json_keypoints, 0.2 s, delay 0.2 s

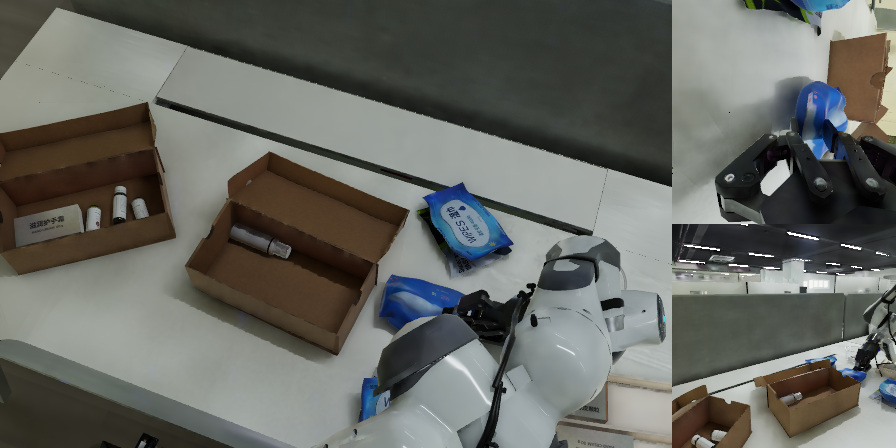R 543 -172 38, -5 81 -58, 7 58 81, 28. Camera -11 -160 1253, 47 17 -86, 34 -94 0
{"arm": {"points": [549.4, -269.6, 107.9, 541.7, -186.0, 18.8, 544.9, -157.9, 58.0]}}

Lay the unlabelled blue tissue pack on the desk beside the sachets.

{"arm": {"points": [549.4, -269.7, 109.9, 540.9, -192.0, 12.8, 545.4, -152.6, 67.5]}}
